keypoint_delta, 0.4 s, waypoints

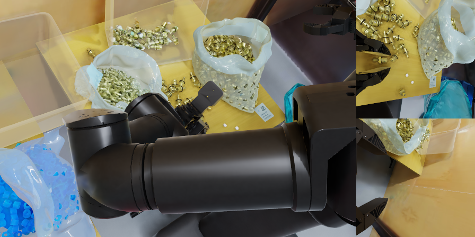R 609 693 825, -68 56 47, 56 -1 83, 94. L 281 833 466, 49 73 47, 69 0 -72, 29. Camera 884, 22 85 48, 97 -25 0

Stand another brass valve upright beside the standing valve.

L496500503503500497497500504
